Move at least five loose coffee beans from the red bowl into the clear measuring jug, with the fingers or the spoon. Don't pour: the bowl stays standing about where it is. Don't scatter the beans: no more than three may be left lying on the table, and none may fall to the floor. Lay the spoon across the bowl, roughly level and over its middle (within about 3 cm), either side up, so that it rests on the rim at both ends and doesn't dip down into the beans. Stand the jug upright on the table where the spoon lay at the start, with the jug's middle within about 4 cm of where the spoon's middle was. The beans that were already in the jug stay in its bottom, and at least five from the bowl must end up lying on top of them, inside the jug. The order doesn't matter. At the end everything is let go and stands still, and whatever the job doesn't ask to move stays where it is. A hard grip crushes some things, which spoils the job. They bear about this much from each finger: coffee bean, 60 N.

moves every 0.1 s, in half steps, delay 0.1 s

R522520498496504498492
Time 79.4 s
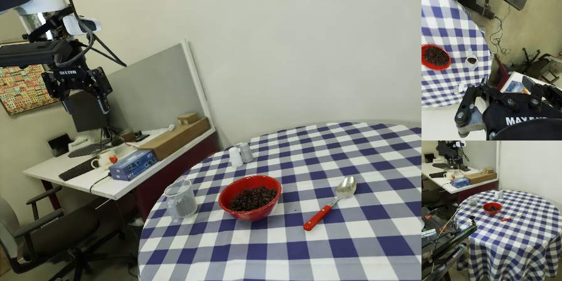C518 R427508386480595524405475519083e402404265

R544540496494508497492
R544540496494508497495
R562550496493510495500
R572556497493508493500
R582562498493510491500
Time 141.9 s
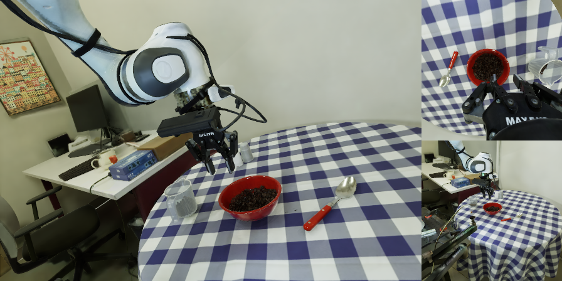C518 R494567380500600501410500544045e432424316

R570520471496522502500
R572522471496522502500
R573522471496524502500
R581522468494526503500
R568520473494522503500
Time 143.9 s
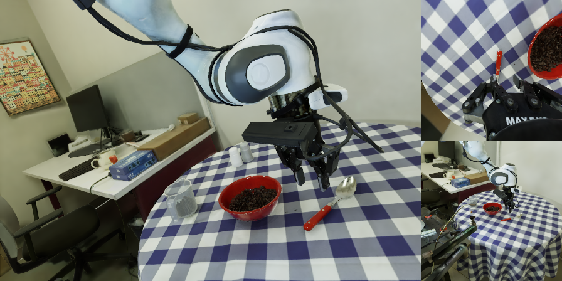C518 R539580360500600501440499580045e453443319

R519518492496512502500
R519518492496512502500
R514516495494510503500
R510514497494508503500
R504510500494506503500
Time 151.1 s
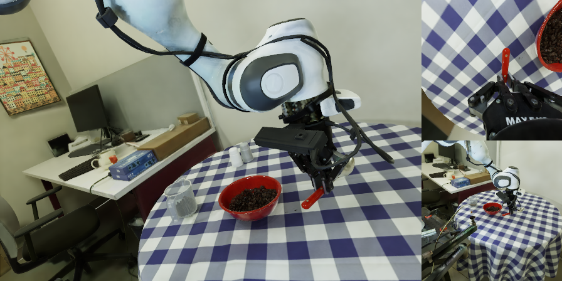C518 R542580363501600503444498583014e454447320

R393450513489500507490
R391472513488502505490
R391482513490504505490
R422484502490504503490
R428482503492504501490
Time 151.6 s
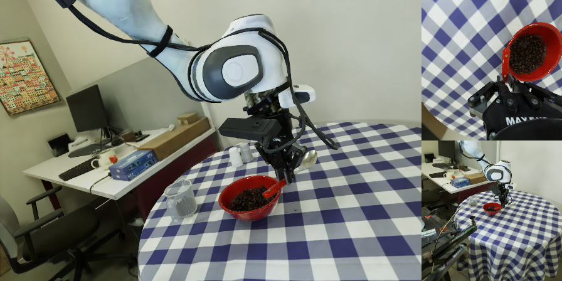C518 R523577370496600501443497582014e445438321

R428480505492506499490
R419480512494506499490
R435480508494504499490
R435486510494504499490
R440492508494504499490
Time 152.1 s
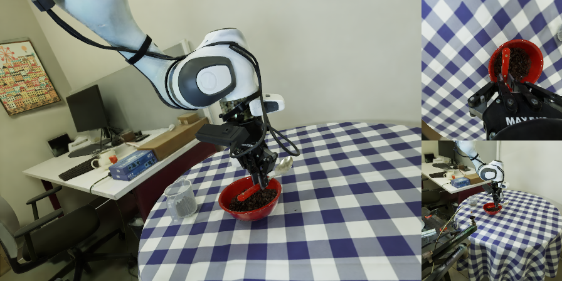C518 R510577374495600499443498582014e440435323

R444494507494504499490
R448496507496504498490
R458492506496504498490
R474496501496506498490
R485498495496506500490
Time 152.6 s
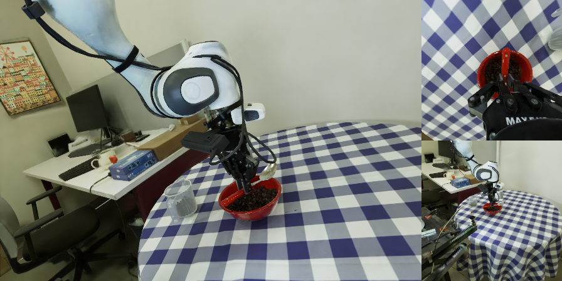C518 R501580377494600498443499582014e436435325

R493502495496506500490
R499506494
R500510496
R502514498
R502516500
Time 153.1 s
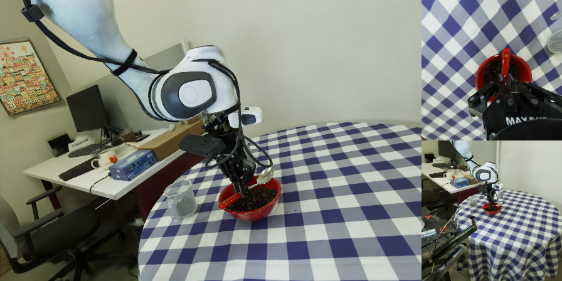C518 R500582376494600497443499582014e436435325

R504510502
R504504502
R506500503
R508498503
R508498503
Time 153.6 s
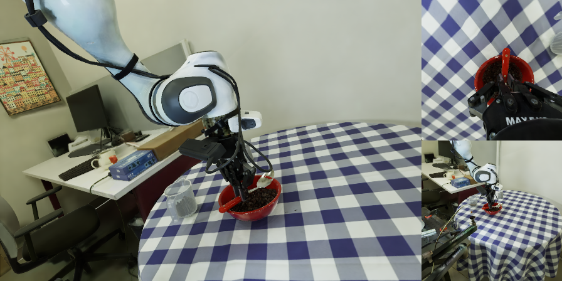C518 R499584375494600496442500582014e436436326

R508498503
R506498503
R506498503
R504498504
hold
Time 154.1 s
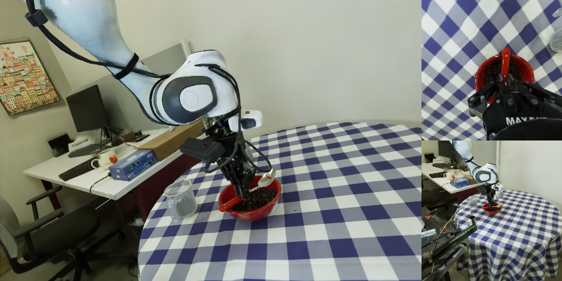C518 R500583376494600497445500584014e436436326

hold
hold
hold
hold
hold
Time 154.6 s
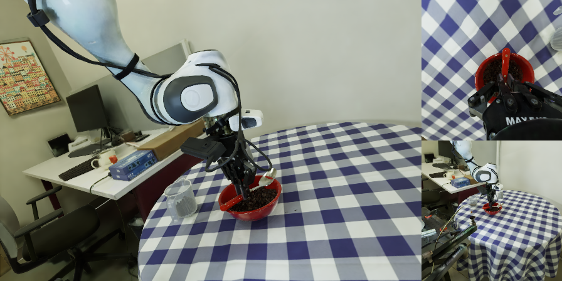C518 R500583376495600496445500583014e437437326

hold
hold
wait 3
R498500498500500502524
R498500498500500500524
R498500498500500500523
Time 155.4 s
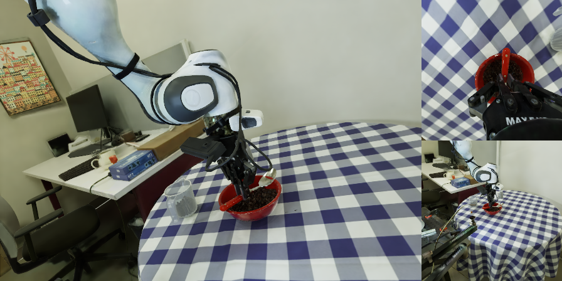C518 R500583376494600496445500583022e437437326

R498500500500500500515
R498500500500500500506
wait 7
R500470498
R500442498
R473412511502494500500
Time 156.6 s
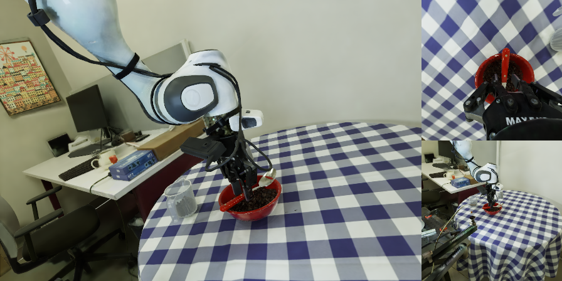C518 R500582376494600496445500583038e436435325

R446392519504490500500
R416410526506486501500
R396440526506484501500
R391468521506484501500
R419486510504488500500
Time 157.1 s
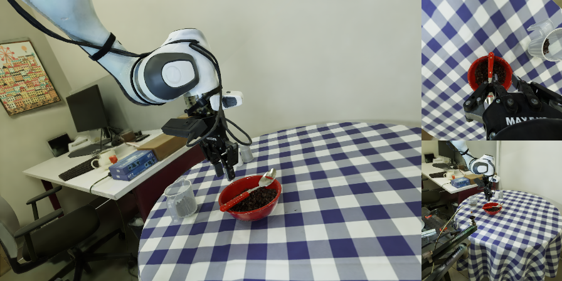C518 R488570383493600499438496578038e430428321

R425492513506488497500
R431494517508486497500
R430492521510486497500
R434490521510486497500
R443488516510486497500
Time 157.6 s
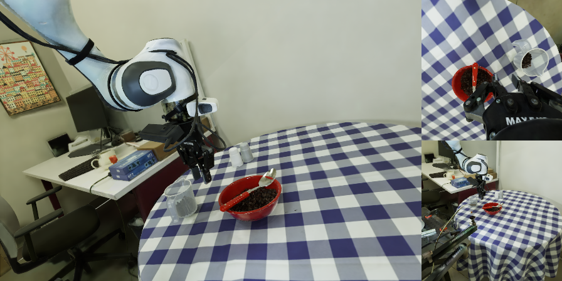C518 R474570388491600500432494573038e425425320

R453488513510488497500
R463488508510488497500
R471488507510490497500
R476490504508490497500
R478490504508492497500
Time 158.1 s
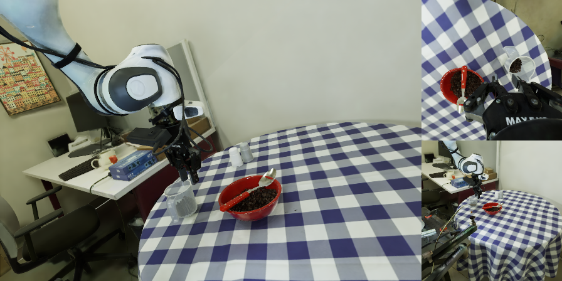C518 R467570390491600502428493569038e423424320

R480490504508492497500
R478490504508492497500
R480490504508492497500
R484490502508494497500
R490490501508494497500
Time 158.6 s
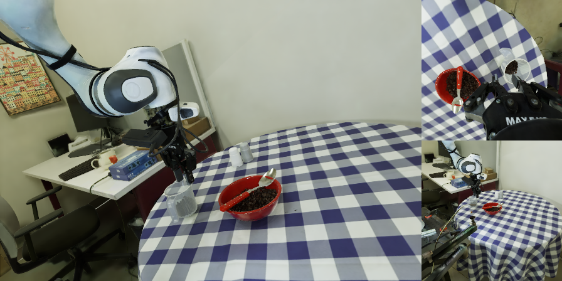C518 R464570392491600502426492567038e422424320

R496490498508496499500
R498490498508496499500
R498490498506498499500
R498490496506498497500
R498492496
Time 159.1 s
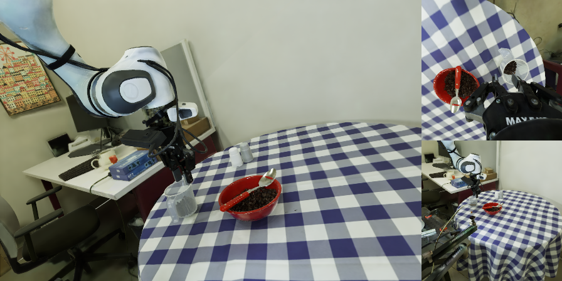C518 R464569392491600504425491566038e422423319

R498494496
R498496498
hold
hold
hold
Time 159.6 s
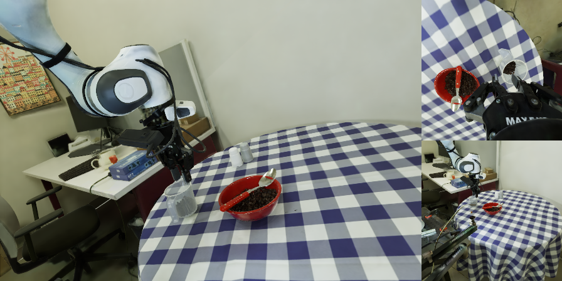C518 R463568391492600505425490565038e421422318

hold
R504502500
R504502500
hold
hold
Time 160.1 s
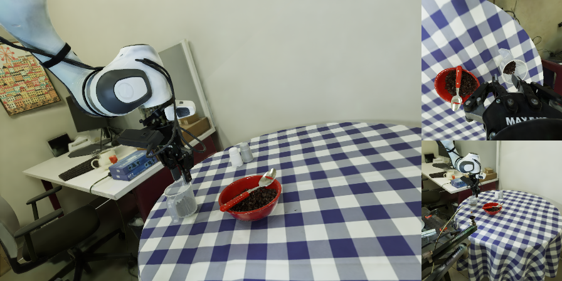C518 R463568391492600505425491565038e421422318

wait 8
R498522502
R496536502
R496540504
R497542508
R497538512
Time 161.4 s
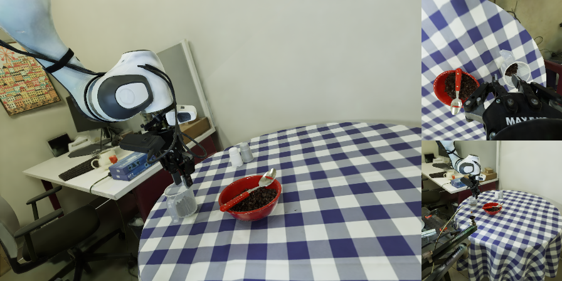C518 R463573390492600504425492566038e422424320

R497532514
R499526514
R499524514
R499522514
R499522514
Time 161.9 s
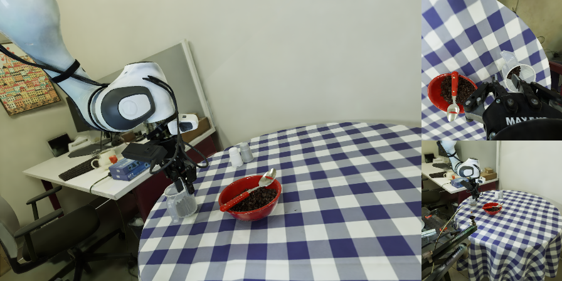C518 R462578390493600504425492566038e423427324

R499518514
R501512512
R501508512
R503504512
R501502512
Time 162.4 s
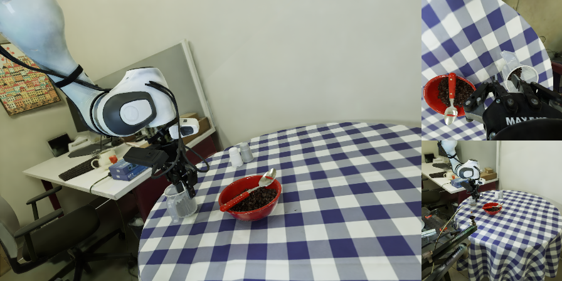C518 R462580391493600504425492566038e423428325

R501502512504498502462
R503502508504498502462
R502502504502500502466
R502502502500500502475
R500500500500500500484
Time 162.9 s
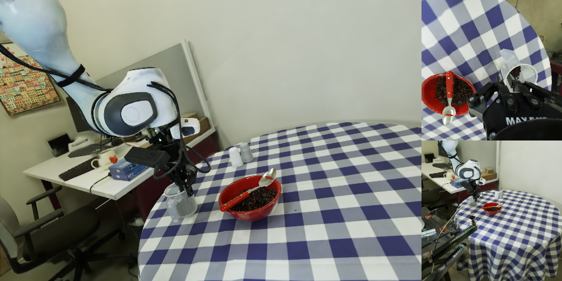C518 R462580392492600505425491565007e424429325

R498500500500500500493
hold
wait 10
R500470498
R500438498
R500392496
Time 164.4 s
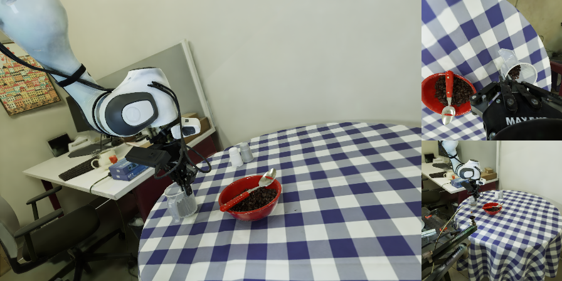C518 R463580392492600506425490565003e424427323

R498348496
R522334482
R549338467
R572384453
R583430446
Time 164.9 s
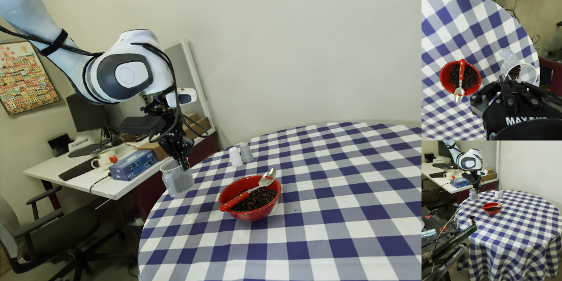C518 R470557392493599507425490565003e421419314

R585466447
R564486460
R567490467
R574490475
R588490473
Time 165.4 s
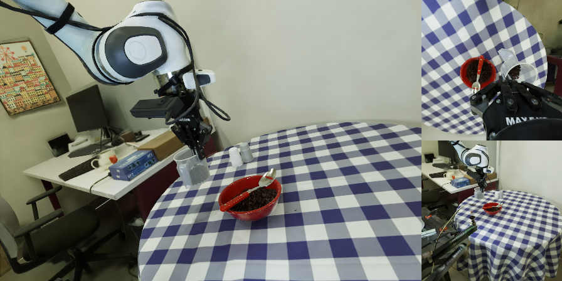C518 R483554383493600507426490566003e424417309

R576490480
R580490480
R583490482
R590490479
R575492485
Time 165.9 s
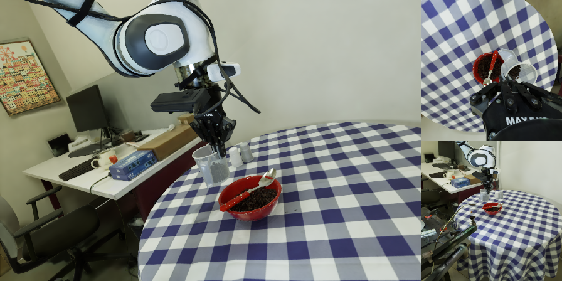C518 R497554377494600506425491566003e429419310

R579492484
R581492484
R591492481
R577490486
R581492484
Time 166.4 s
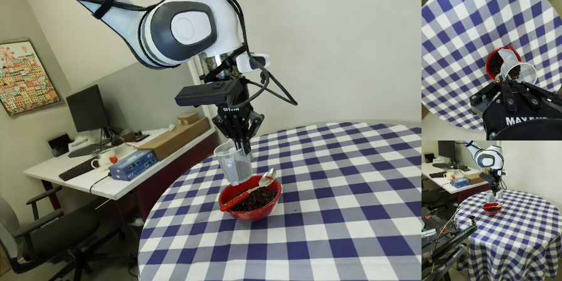C518 R511554372494600506425492566003e435422311

R583492486
R593492483
R577490486
R581492484
R585492484
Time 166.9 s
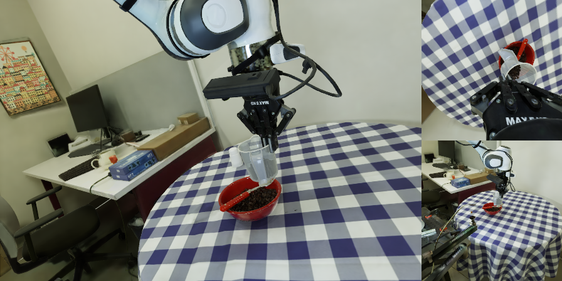C518 R525555367494600505425492566003e441427311

R593490481
R579490486
R583492484
R587494483
R595496483
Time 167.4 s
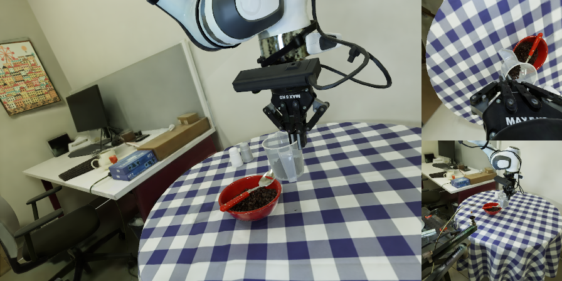C518 R538555362493600505425491566003e448432311

R579496486
R569520489
R560544494
R558562496
R544574502
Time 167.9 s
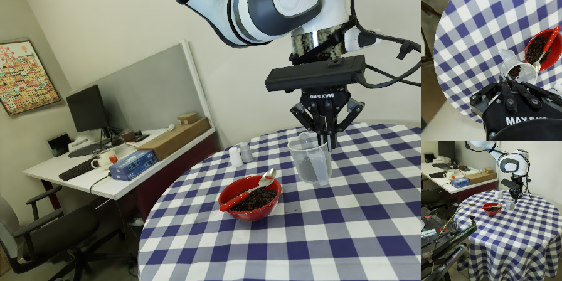C518 R550561357493600505425491566003e455440312

R533572507
R525562514
R522548518
R522534518
R522516516
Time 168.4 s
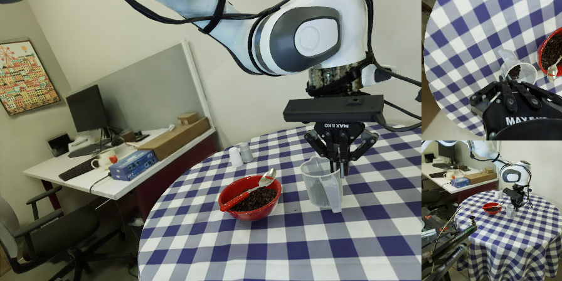C518 R551575356491600504425491566003e460449315

R521508514
R521504514
R519506514
R517508514
R517510514
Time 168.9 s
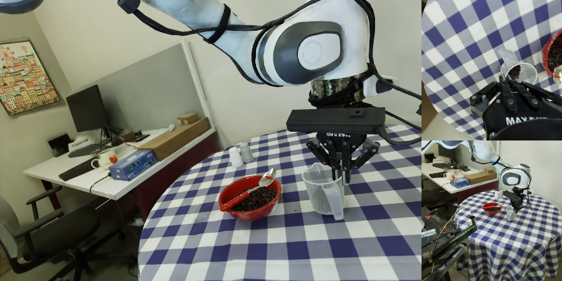C518 R552579356491600504425491566003e462452315

R517510512
R519506512
R517504512
R517504512
R517504512
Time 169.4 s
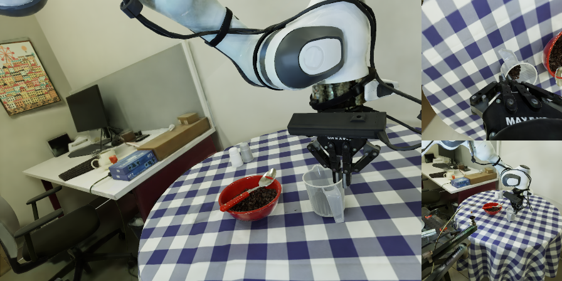C518 R552580356491600504425490566003e462453315

R517504512
R517504512
R515504513
R511504509
R507504507
R505504506
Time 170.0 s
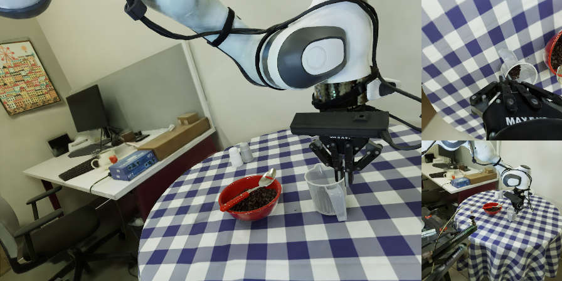C518 R554580358492600505425490565003e463453315

R502504504
R500504502
R500504502500500500530
R500504502500500500530
R500504502500500500528
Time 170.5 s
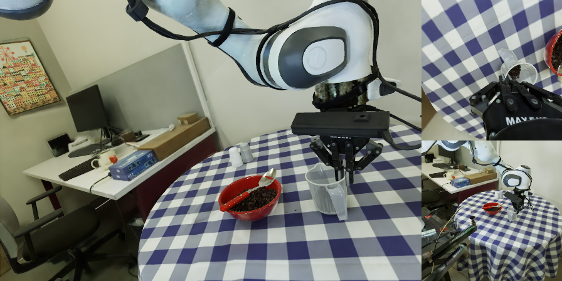C518 R554581358492600505425490565014e463454315

R500496500500500500520
R500488498500500500511
R500484498
R498486496
R495488494
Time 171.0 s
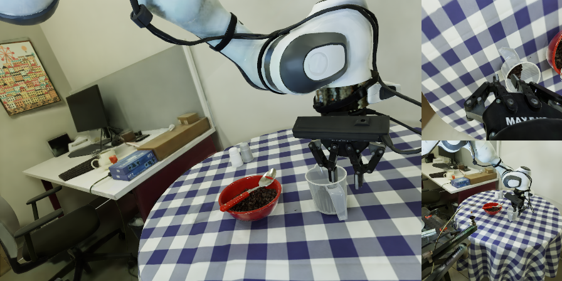C518 R555582359493600506425491565034e463455315

R493490495
R491492495
R491494495
R489496495
R489498495
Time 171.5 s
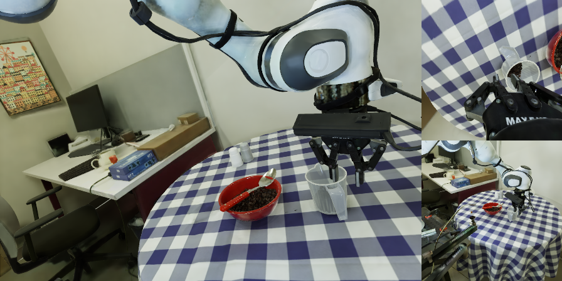C518 R555581359493600506425491565034e463454315

R491476495
R495454494
R501418494
R505390489
R505384487
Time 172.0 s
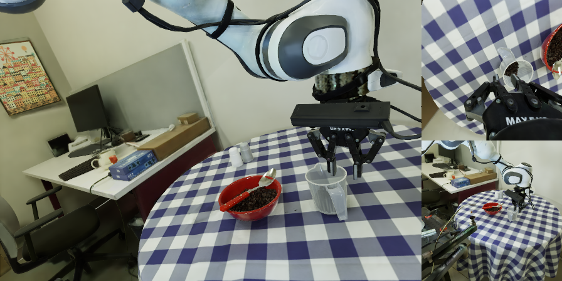C518 R555572359492599507425489565034e462450314

R503388486
R499428488
R497466490494500499500
R497496492494500499500
R497510492492500499500
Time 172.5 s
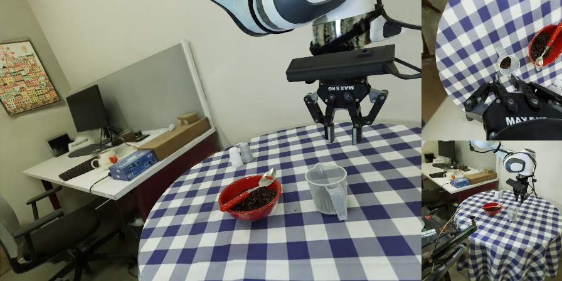C518 R555557357491599509425488565034e459442311

R501512494492500499500
R504508496494500499500
R506506499
R506506499
R506506499
